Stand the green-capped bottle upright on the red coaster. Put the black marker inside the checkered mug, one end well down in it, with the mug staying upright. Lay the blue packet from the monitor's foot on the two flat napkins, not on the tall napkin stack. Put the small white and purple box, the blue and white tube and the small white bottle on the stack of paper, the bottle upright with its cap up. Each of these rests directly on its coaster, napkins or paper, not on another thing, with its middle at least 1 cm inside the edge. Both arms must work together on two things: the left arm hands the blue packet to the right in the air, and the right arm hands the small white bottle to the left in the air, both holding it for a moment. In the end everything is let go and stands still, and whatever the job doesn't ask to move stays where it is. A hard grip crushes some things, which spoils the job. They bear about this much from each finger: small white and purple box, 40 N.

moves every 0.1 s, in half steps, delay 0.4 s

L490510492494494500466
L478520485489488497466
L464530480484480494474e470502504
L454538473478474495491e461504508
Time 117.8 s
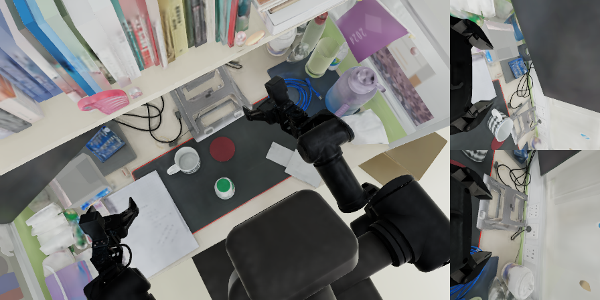C578 R523751345449561561579505562107e594714243 L417747262483556581597497522107e483707158

L451542469476476494500
L459538476480478493500
L467522486489484497500
L474518488491488496500e474502511
L475522484488486495500e470500510
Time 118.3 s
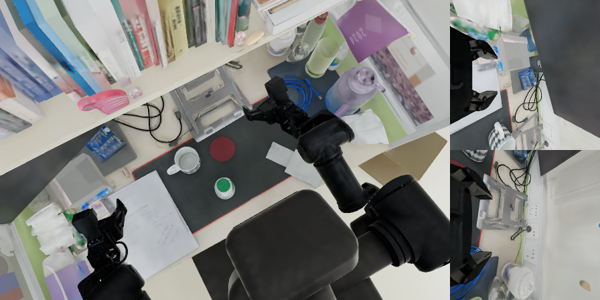C578 R523751345449561561579505562107e594714243 L409756256474569568592498538075e478708159

L473518484489488497500
L479514491493490496500
L484510494495492497500
L486508495495494497500
L488510493495494497500e482498503
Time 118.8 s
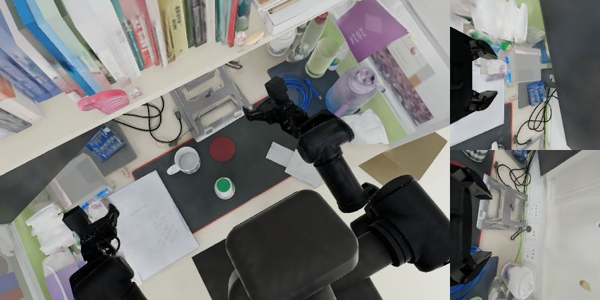C578 R523751345449561561579505562107e594714243 L402763251468578554586499551075e472710164

L488508493496494499500e481496499
L487508491496494499500
L488508495496494499500
L491504496
L496502499
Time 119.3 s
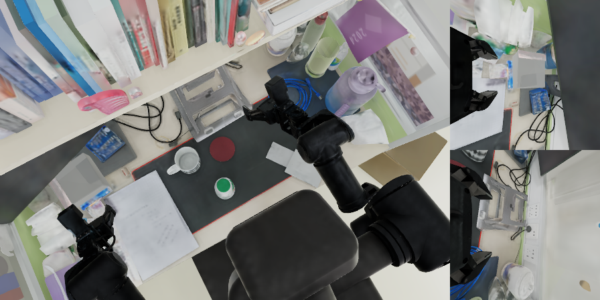C578 R523751345449561561579505562107e594714243 L399766249468581548582499557075e470711168

Le491498496
Le491498496
L497500497
hold
hold
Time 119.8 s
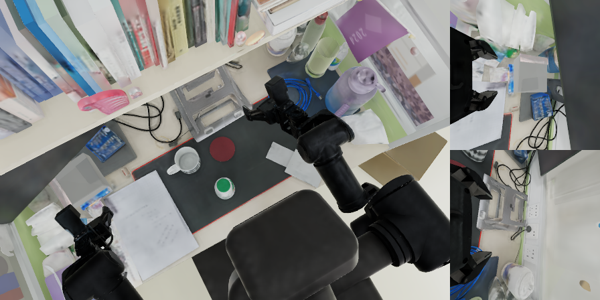C578 R523751345449561561579505562107e594714243 L397767248467583546581500559075e468711168

hold
L497518503499498498500
L495534503
L494540508500498500500
L496540509
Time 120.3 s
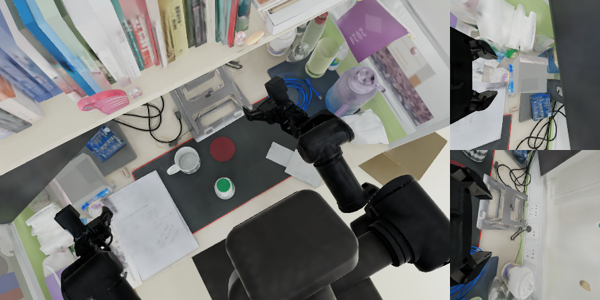C578 R523751345449561561579505562107e594714243 L397767248466583545581500559075e467710168

L498534509499498498500
L498526507e484498502
L496516507e483496496
L495514503
L497514505
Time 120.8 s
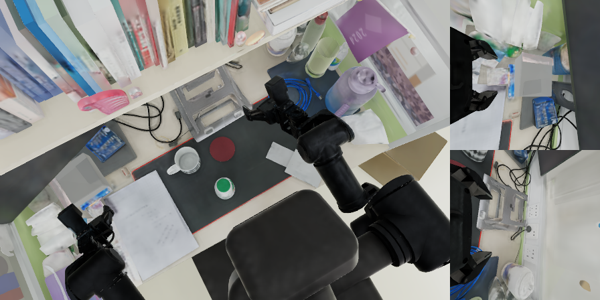C578 R523751345449561561579505562107e594714243 L395775249466583544579500561075e467711170

L497512505
L497512505
L498512507
L498510507e484494496
L497504505500500500460e484494494
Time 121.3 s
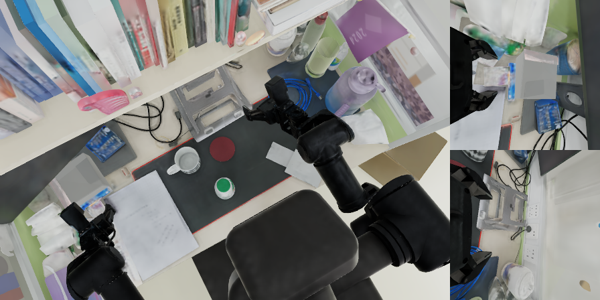C578 R523751345449561561579505562107e594714243 L394780250466583544579499561075e465711170

L496502499499500502460
L500502500500500500467
L506502500499502498484
L506504500499500498491
L506504500499500498492
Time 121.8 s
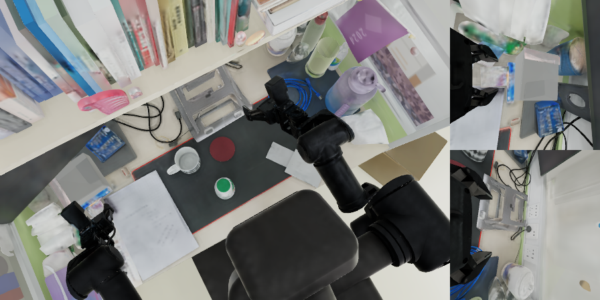C578 R523751345449561561579505562107e594714243 L393782251465583544579500562054e463710170

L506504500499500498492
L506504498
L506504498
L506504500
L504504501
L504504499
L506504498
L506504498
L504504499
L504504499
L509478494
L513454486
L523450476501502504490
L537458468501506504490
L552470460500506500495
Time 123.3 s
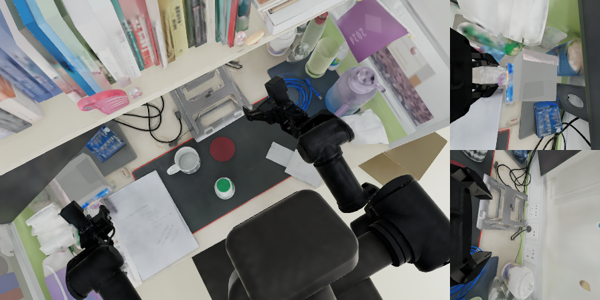C578 R523751345449561561579505562107e594714243 L394781251466583544579500562038e463710169

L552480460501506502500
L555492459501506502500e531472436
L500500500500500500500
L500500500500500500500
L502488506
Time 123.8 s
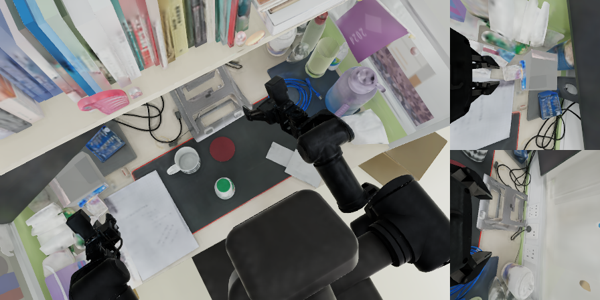C578 R523751345449561561579505562107e594714243 L404772244468583545581500558030e468708161

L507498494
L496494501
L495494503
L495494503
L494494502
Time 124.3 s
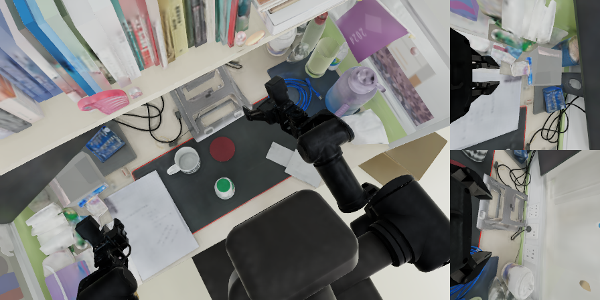C578 R523751345449561561579505562107e594714243 L409772241469583546582499557030e471706155

L481490513501494502536
L467486525501488502536
L460480535502486501526
L460482535502486501509
L462484530501486502500
L472486526501490502500e478506528
L478488520502492501500e477500516
